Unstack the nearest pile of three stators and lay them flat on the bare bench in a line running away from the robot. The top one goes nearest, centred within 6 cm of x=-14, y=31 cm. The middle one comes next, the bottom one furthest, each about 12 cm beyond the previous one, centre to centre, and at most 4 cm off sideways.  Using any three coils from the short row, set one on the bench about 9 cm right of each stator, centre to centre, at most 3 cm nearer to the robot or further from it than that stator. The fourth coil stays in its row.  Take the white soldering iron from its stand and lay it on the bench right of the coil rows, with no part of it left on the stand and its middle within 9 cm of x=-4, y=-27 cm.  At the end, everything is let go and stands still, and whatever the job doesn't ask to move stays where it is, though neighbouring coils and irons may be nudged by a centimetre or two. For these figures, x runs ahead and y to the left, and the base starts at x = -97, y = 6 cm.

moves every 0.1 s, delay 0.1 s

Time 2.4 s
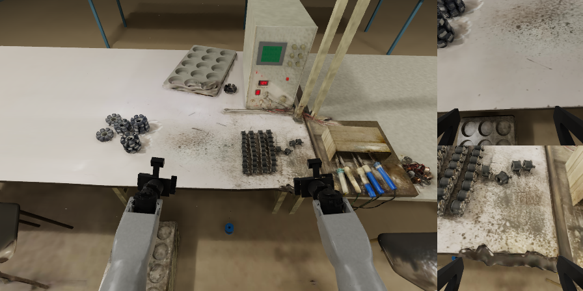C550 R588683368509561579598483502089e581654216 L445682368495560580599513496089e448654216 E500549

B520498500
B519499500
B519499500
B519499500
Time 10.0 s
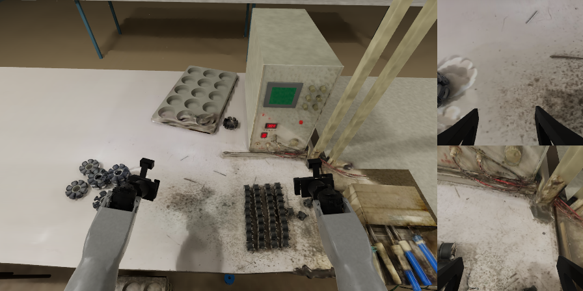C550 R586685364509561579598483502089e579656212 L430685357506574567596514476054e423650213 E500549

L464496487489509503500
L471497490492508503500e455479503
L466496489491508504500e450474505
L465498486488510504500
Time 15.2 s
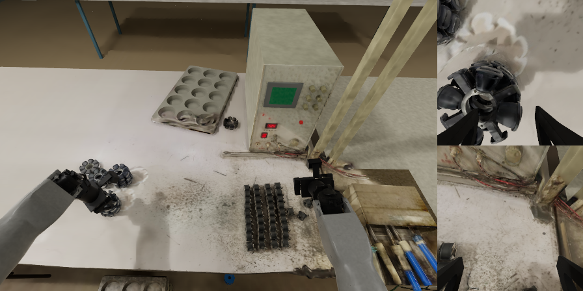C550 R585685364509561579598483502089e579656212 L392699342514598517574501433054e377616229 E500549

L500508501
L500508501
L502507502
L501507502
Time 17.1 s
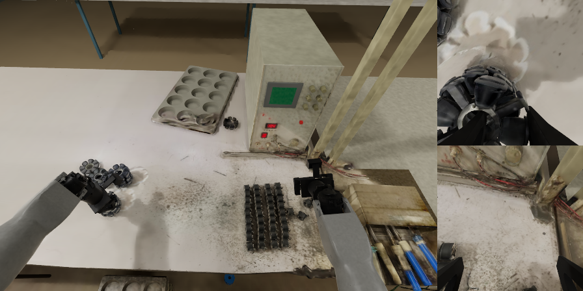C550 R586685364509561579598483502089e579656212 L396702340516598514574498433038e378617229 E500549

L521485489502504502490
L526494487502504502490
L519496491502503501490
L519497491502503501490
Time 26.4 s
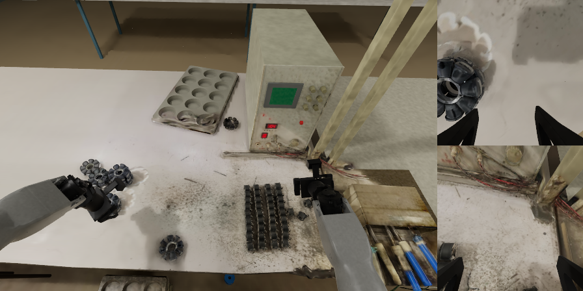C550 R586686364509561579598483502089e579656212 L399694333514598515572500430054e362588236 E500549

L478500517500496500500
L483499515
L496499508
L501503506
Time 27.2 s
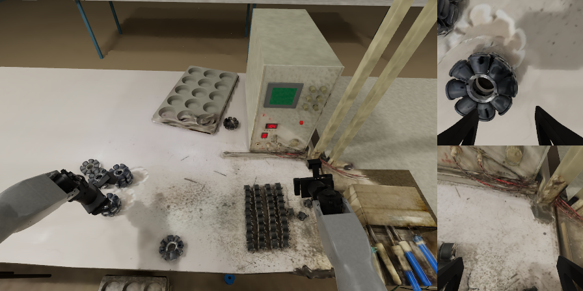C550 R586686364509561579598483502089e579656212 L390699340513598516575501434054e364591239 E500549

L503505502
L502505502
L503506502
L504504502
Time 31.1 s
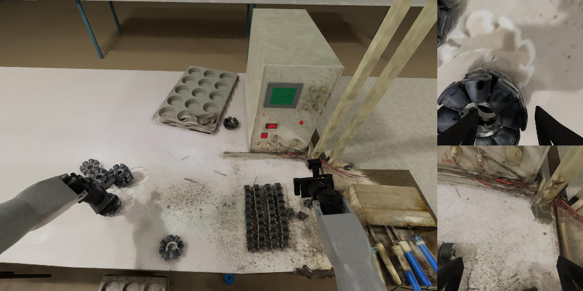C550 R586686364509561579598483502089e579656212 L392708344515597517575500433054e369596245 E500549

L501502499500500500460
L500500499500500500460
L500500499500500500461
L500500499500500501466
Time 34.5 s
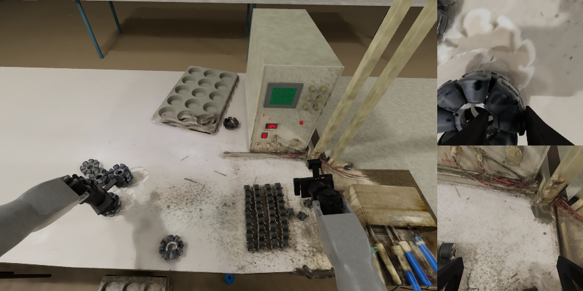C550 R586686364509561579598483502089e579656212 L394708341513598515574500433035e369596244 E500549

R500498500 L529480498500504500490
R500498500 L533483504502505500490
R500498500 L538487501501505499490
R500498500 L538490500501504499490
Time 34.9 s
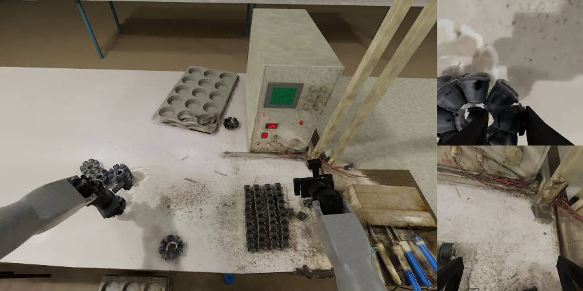C550 R586686364509561579598483502089e579656212 L407705338514598513570500429035e368596243 E500549

L538491501501504499490
L538492499501505499490
L539493499501505499490
L538493499501504500490
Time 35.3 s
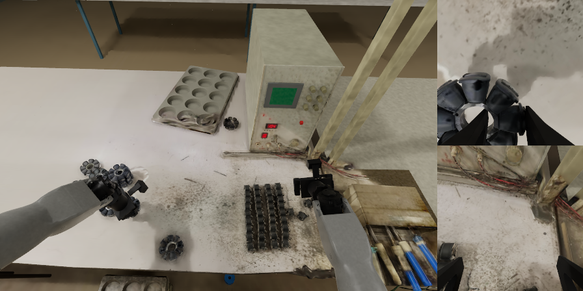C550 R586686364509561579598483502089e579656212 L419705336515598513566500425035e370598244 E500549

L538493499501504500490
L540493499501505499490
L539492499500505499490
L538492499500505499490
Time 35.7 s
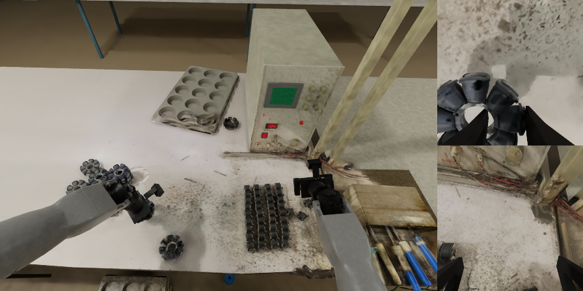C550 R586686364509561579598483502089e579656212 L435706333516598511561499421035e373602247 E500549

L539491500501505499490
L538491502502504500490
L539492502502505500490e510502517
L540495500501506499490e511501518
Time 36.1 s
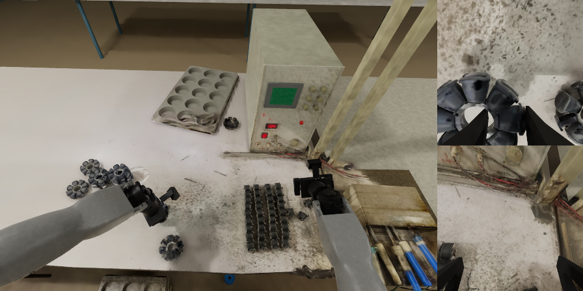C550 R586686364509561579598483502089e579656212 L447706331515598512557501418035e377606250 E500549

L537493503500505498490
L523490507501503499490
L513497508
L508505506
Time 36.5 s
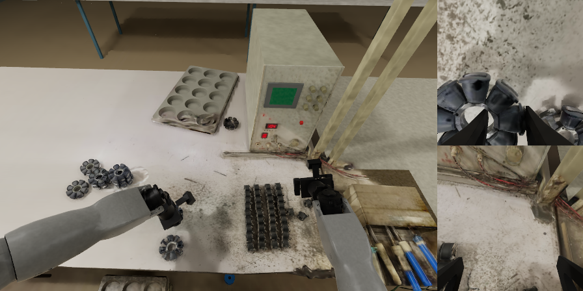C550 R586686364509561579598483502089e579656212 L459708329518598509552498415035e381608255 E500549

L506509504e506499509
L504508504e504496510
L504501506
L504496512
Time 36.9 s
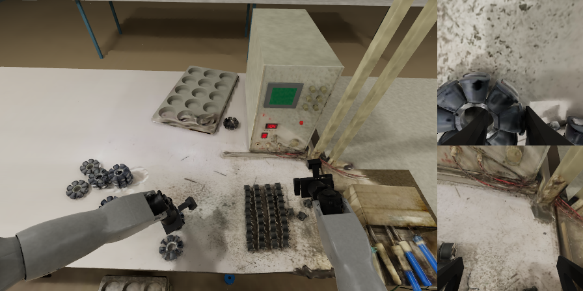C550 R586686364509561579598483502089e579656212 L459715327516598509552499415035e382609256 E500549

L502497511
R500498500 L501499508
L500500506e501492508
L500502504e501492509
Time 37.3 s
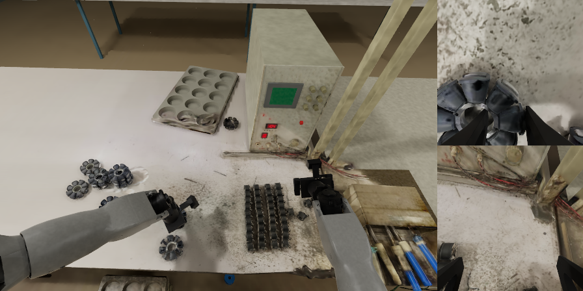C550 R585686364509561579598483502089e579656212 L460715329517598510553499415035e383609258 E500549

L499499507
L498499505
L498497506
L498497505
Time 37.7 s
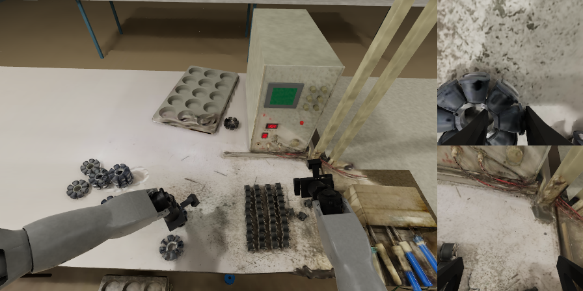C550 R586686364509561579598483502089e579656212 L461715331518598510553499415036e384608260 E500549

L498497505
L498497505
R501498500 L498497505
L498497505
L498497505
L498497505
L498497505
L498497505
L498497505
L498497505
L498497505
L498497505
L498497505
L498497505
L498497505
R499498500 L498497505
L498497505
L498497505
L498497505
L498497505
L498497505
L498497505
L498497505502499500521
L498497505502499500521
L498498504501500500519
L498497501
L498496503
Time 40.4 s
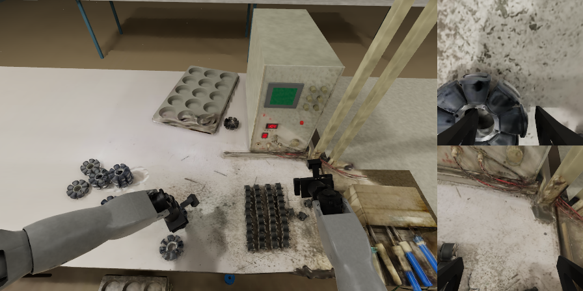C550 R586686364509561579598483502089e579656212 L461716331518598511553500415054e384608259 E500549

L498497502
L499497501
R501498500 L496479499
L493461496
L481461498500498500500
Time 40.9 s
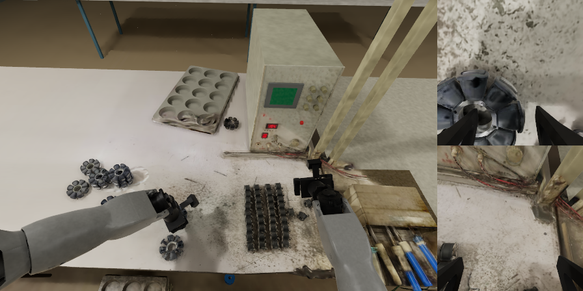C550 R586686364509561579598483502089e579656212 L460711329517598510552500415054e381606258 E500549

L469470506501496500500
L467481504500497500500
L467488501500497500500e484477493
L466492502500496500500e486478494
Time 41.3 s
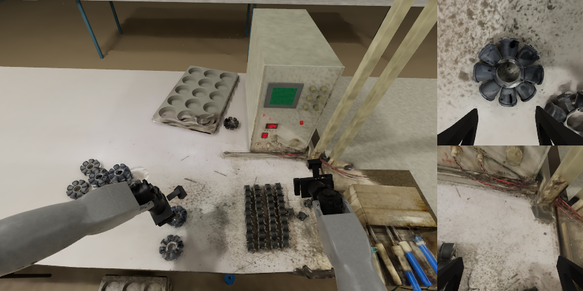C550 R586686364509561579598483502089e579656212 L447703331517598512556501417055e374598255 E500549

L464492506500495500500
L475491508501497499500
L473492508501497499500
L469494505500496499500
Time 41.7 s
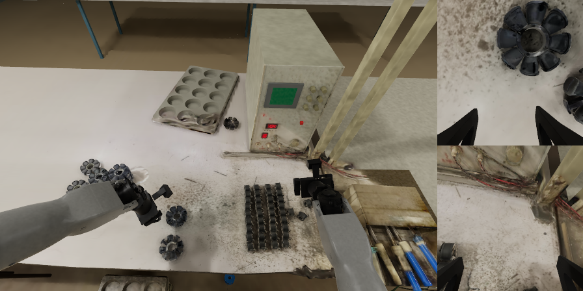C550 R586686364509561579598483502089e579656212 L435701333517598513560500420055e370593251 E500549

L463495505500495500500
L471495504500496501500
L473494505500496500500
L470493505500496499500
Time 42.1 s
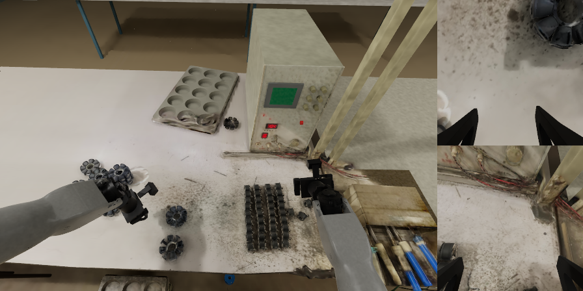C550 R586686364509561579598483502089e579656212 L423701334515598514564501423055e367590248 E500549

L465493506501496499500
L472494504501497500500
L471495505500496500500
L470494505500496499500
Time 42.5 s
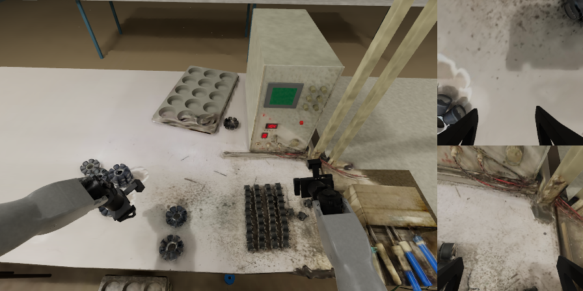C550 R586686364509561579598483502089e579656212 L412700335515598514568501426055e365587246 E500549

L465493508501496500500
L474494505501497500500
L472497505500496500500
L473500506500496499500
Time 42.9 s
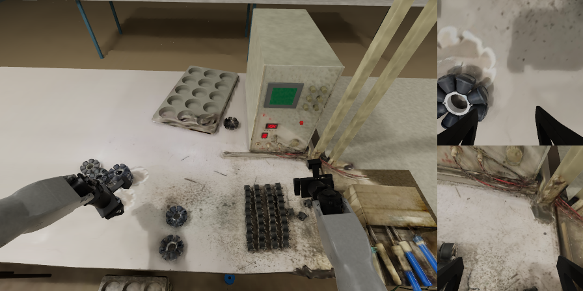C550 R586686364509561579598483502089e579656212 L400700337514598516571501430055e364585245 E500549

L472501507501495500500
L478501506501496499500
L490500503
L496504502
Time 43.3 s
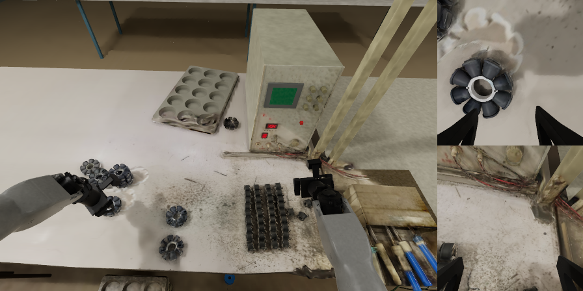C550 R586686364509561579598483502089e579656212 L390701340513598518574502433055e364585244 E500549

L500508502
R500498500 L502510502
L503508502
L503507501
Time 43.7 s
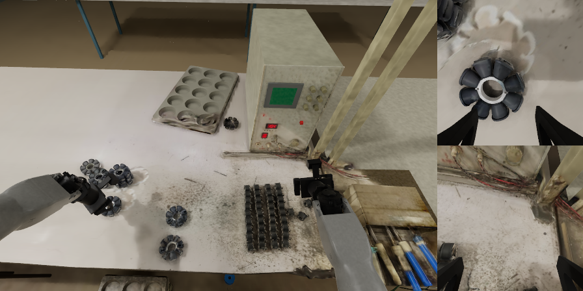C550 R586686364509561579598483502089e579656212 L390703342513597519575503434055e365587246 E500549

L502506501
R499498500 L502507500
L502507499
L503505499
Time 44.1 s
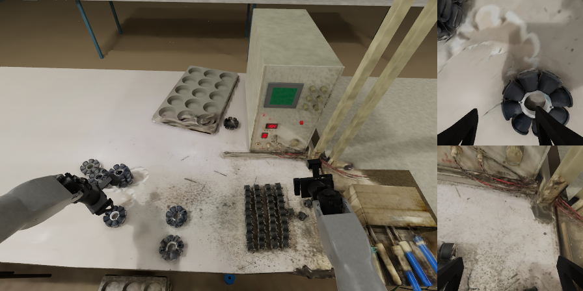C550 R586686364509561579598483502089e579656212 L389706343514597519575502434055e366588247 E500549

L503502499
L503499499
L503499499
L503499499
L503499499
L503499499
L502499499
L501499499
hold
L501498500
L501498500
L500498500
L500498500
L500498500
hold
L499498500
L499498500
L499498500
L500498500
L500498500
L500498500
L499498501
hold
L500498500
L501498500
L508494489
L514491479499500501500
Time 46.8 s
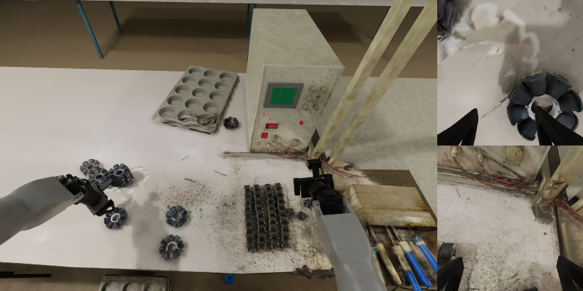C550 R586686364509561579598483502089e579656212 L391706343514597519574503433055e365588246 E500549

L519490471
L512491474
L506493481
L506496485
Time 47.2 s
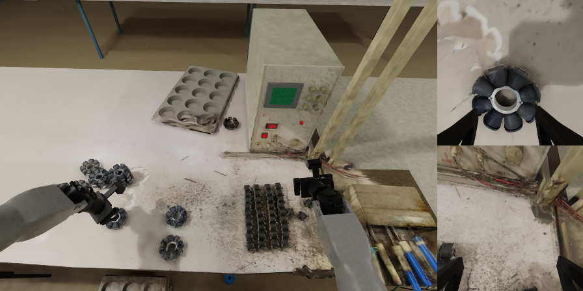C550 R586686364509561579598483502089e579656212 L397704332514598517574501433055e363585242 E500549

L507497487499500500500
L509498487
L506498490
L502502495
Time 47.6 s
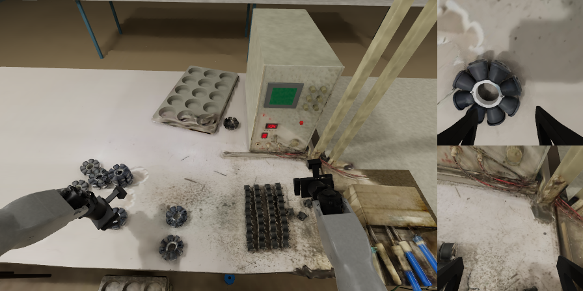C550 R586686364509561579598483502089e579656212 L400704328514598517574501433055e362585240 E500549

L500505498
L500506501
L500506502
L502506502
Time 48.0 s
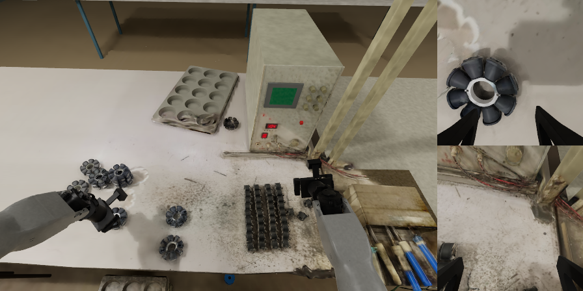C550 R586686364509561579598483502089e579656212 L400706328514598516574501433055e362585239 E500549

L501505502
L500502501
hold
hold
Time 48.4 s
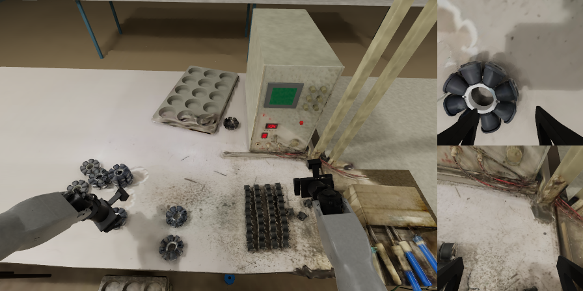C550 R586686364509561579598483502089e579656212 L401707328514598517574501433055e363587241 E500549

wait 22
L501506500
L501512501
R501498501 L502514500
L504511500
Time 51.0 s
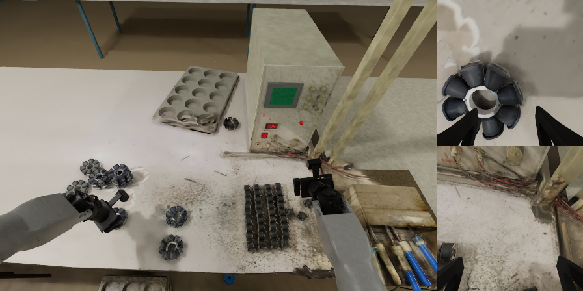C550 R586686364509561579598483502089e579656212 L401712329514598517574501433055e364589242 E500549

R500498500 L503507501
R500498500 L501505502
R500498500 L501506502
R500498500 L501506501
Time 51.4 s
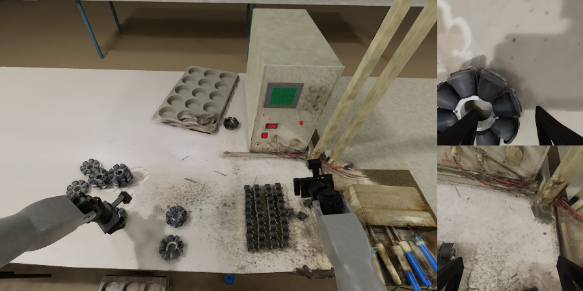C550 R586686364509561579598483502089e579656212 L401714329514598517574501433055e365591243 E500549

R500498500 L502506501
L502504500
L501501500500500500460
L500500500500500500460
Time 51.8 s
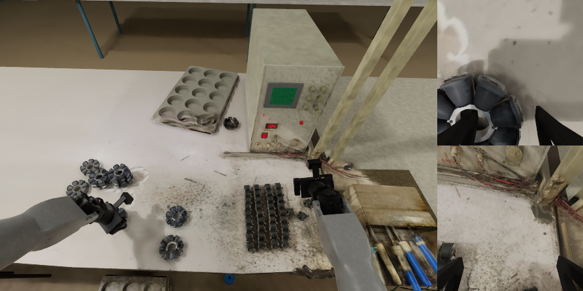C550 R586686364509561579598483502089e579656212 L401716330513598518575502433039e366592244 E500549

L500499498499500500460
L501499498499500500464
L501499498499500500464
L501499499499501500464
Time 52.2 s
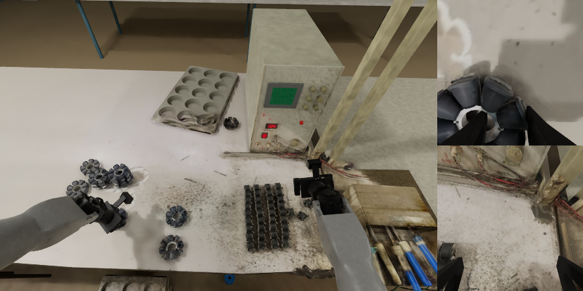C550 R586686364509561579598483502089e579656212 L401716330514598517575501433037e366592244 E500549

L501499499
L502499499
L501499499
L501499499
L502499499
L501499499
L501499499
L501499499
R500498501 L501499499
R500498501 L501499498
R500498500
hold
hold
hold
hold
R500498500
R500498500
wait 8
R498500486494497501500 L501485501501499499490
R495502472488493501500 L504470502
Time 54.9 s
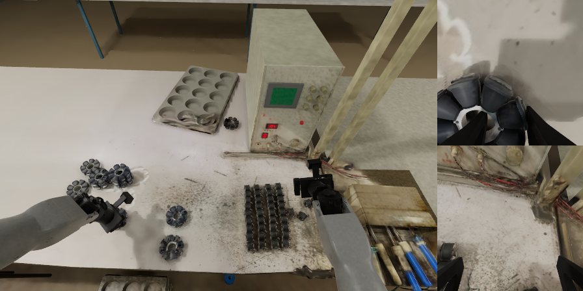C550 R585687362507563577599484504089e581655211 L402716330514598517574501433037e366592244 E500549

R497502468487492501500 L516470512501501499490
R500502471488493500500 L520475525503503501490
R499500476490495500500 L523476537506503501490
R496500477491495501500 L531478539506504500490
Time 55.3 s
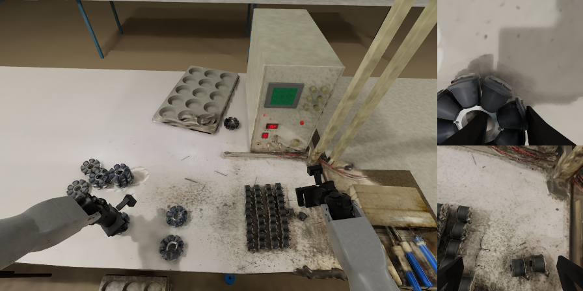C550 R584688351500576565598486516089e589653207 L409712328514598511572497431037e367591245 E500549

R496501476490494501500 L534482535505505500490
R498502472489494501500 L534483532504504500490
R505496485493497499500 L518482526503502500490
R509497482491496498500e594454518 L518482529504502500490
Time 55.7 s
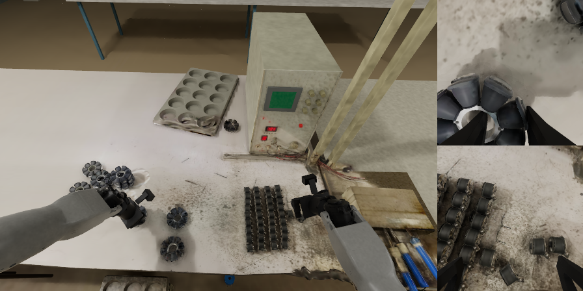C549 R582692343493582557597492523089e605647206 L426713337518598511566496425037e374596256 E500549

R506498476488494498500e597448523 L520484531504503501490
R503501468486492499500e599441527 L526485534504503501490
R503502462483492499500e596435529 L534484535504504500490
R506503457482491499500e592431532 L537483534504504500490
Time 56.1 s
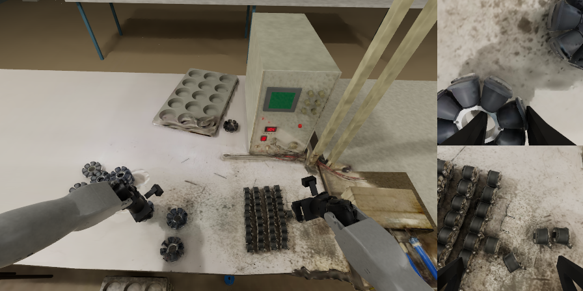C549 R579693340489585551596496528089e621640210 L433713342516598509564497423037e378598261 E500549

R508503455481491499500e585429533 L533484535505504500490
R511502462484493498500e571436530 L531484535505504500490
R513500470488495498500e558444527 L529484534504504500490
R515498480492497497500e545453523 L530483534504503500490
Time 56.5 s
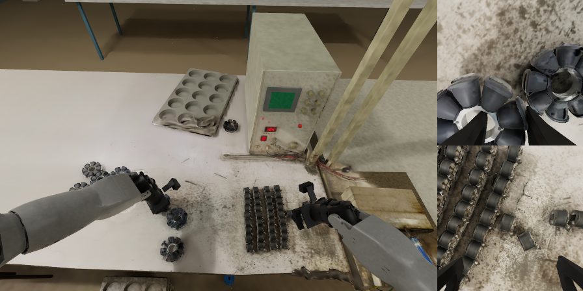C549 R577695331484591539593501535089e637628216 L447712348518598509558497419037e386601269 E500549

R515496490495499497500e532463519 L531485535504504500490
R513494500e520474515 L533487535504505500490
R507492506 L531488533504504500490
R502494505 L519486527505502500490
